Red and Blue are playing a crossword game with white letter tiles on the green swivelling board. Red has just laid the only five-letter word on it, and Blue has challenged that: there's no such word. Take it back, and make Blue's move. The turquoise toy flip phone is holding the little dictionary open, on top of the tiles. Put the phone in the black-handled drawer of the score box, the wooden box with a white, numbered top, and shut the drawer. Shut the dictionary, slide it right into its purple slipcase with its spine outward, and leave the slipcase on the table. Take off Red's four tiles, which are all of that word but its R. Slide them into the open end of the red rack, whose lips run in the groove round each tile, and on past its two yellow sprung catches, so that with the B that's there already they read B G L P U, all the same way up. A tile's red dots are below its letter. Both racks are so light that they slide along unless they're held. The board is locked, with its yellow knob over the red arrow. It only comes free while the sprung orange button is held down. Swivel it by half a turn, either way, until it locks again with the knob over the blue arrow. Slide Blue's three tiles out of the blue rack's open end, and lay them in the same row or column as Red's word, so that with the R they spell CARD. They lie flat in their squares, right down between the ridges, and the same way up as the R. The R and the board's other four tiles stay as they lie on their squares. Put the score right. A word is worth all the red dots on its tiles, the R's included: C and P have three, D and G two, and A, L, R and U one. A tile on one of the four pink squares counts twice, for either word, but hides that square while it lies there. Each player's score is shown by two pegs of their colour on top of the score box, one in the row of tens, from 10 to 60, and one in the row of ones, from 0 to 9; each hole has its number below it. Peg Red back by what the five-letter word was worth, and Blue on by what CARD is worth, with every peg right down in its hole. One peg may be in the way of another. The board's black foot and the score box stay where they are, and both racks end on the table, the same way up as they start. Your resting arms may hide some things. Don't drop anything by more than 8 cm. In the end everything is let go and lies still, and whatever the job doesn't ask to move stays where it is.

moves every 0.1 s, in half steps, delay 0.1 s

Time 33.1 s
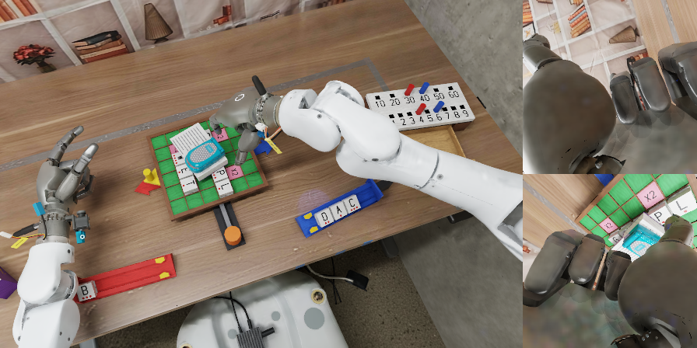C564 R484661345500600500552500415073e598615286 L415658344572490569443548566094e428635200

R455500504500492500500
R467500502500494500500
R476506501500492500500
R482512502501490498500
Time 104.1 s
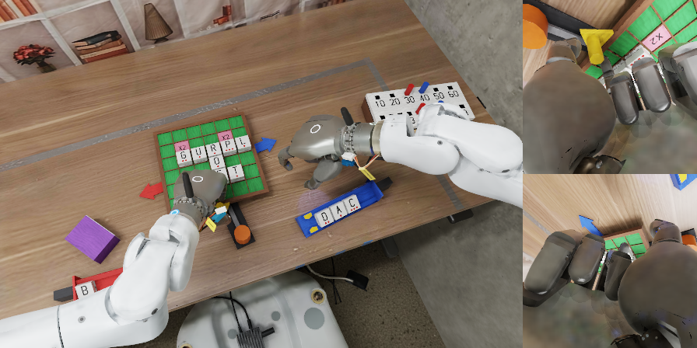C564 R520664329500600500567500426040e628606263 L480681319503600499475502597031e407599231

L481498504502498505500
L482498502
L484498502
L490496505
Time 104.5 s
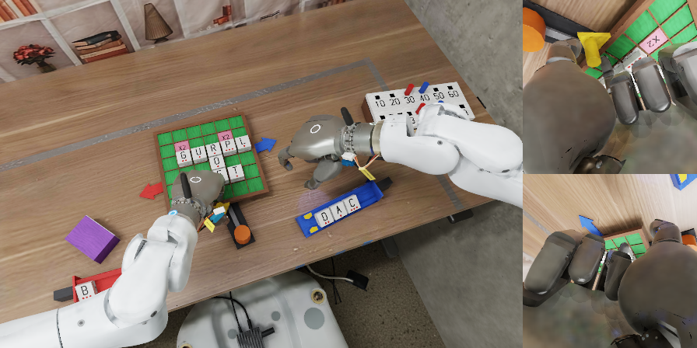C564 R520664329500600500567500426040e628606263 L479682318502600499474502597031e406600230

L496496505
hold
hold
hold
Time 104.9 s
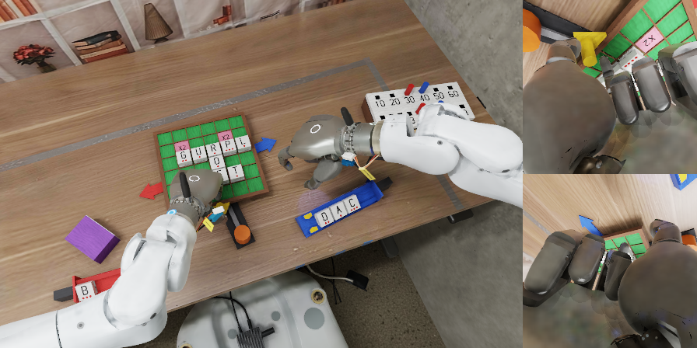C564 R520664329500600500567500426040e628606263 L478681319501600499474501597031e406601229

hold
hold
Le503524482
Le508548462
L500504496e512560453
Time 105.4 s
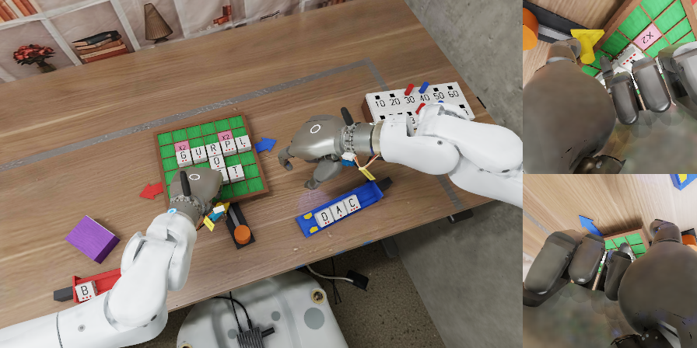C564 R520664329500600500567500426040e628606263 L478680320500600500475500597031e407603227

L497504497e517562451
L494502498e522564449
L493504497e528568444
L491504496e536570441
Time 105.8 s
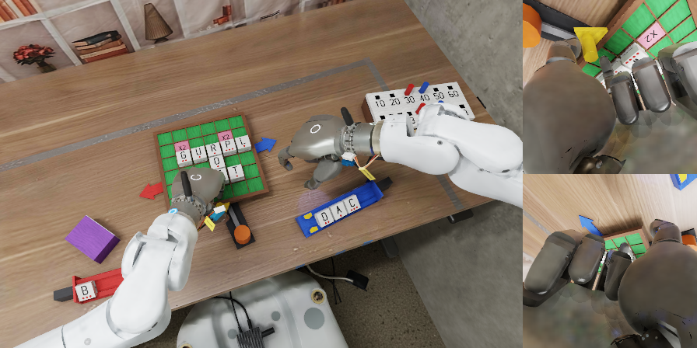C564 R520664329500600500567500426040e628606263 L479680320501600500475500597031e410613220

L485506494e539570438
L481506495e545570438
L481508495e551568440
L481508495e557566443
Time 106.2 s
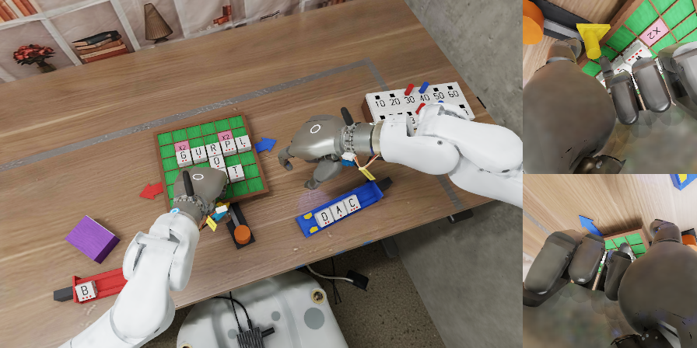C564 R520664329500600500567500426040e628606263 L480680320502600501476500597031e416623212

L479510494e560562444
L479510494e566560446
L479510494
L481510493
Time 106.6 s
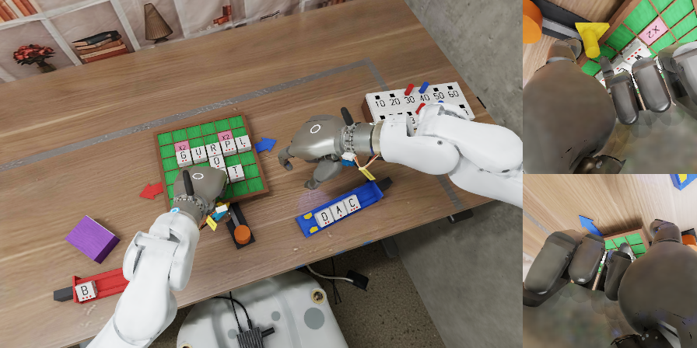C564 R520664329500600500567500426040e628606263 L480680320502600501476500597031e424632206

L483506495
L491504496
L494504498
L496502499
